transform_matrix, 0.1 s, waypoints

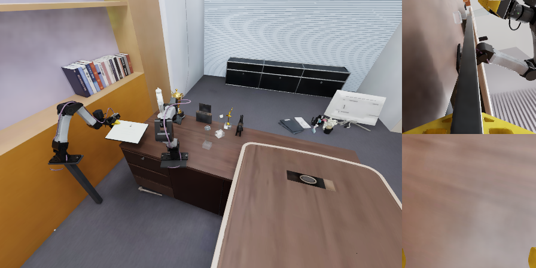R 236 -376 159, 52 18 -83, -7 -96 -25, 84. L 303 88 100, -24 -97 -1, -20 3 98, 10. Camera -829 -583 908, 77 -1 -64, -2 -100 -1
right matrix: 0.848 -0.069 0.525 0.236 -0.191 -0.965 0.182 -0.376 0.494 -0.254 -0.832 0.159; gripper: 0.084
left matrix: 0.950 -0.196 -0.242 0.303 -0.240 0.034 -0.970 0.088 0.198 0.980 -0.014 0.100; gripper: 0.010

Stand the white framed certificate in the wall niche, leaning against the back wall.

right matrix: 0.797 -0.112 0.594 0.225 -0.201 -0.976 0.086 -0.404 0.570 -0.188 -0.800 0.168; gripper: 0.083
left matrix: 0.897 -0.423 -0.127 0.313 -0.114 0.055 -0.992 0.095 0.426 0.905 0.001 0.155; gripper: 0.000
